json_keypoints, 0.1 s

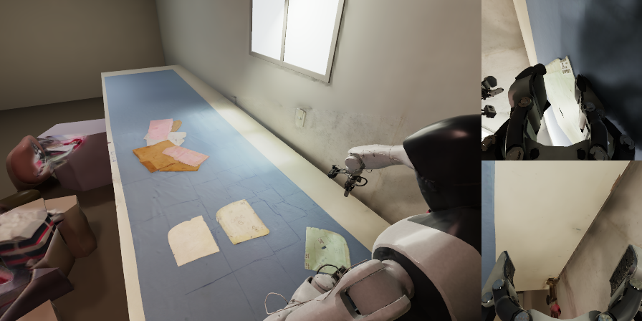R 557 -334 169, 11 -24 -96, 41 -88 26, 119. L 230 -29 22, 17 -88 -45, -8 44 -89, 32. Camera -166 680 1077, 76 -35 -55, -42 -91 0
{"right": {"points": [543.3, -305.0, 284.9, 528.5, -272.6, 150.8, 584.9, -394.5, 187.4]}, "left": {"points": [209.5, 76.4, 76.3, 228.4, -17.3, -0.8, 232.4, -40.2, 45.3]}}

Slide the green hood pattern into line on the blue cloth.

{"right": {"points": [543.4, -304.9, 284.9, 528.3, -272.1, 150.7, 585.1, -394.9, 187.6]}, "left": {"points": [207.9, 62.8, 76.0, 235.1, -28.6, -1.7, 241.8, -51.6, 46.2]}}
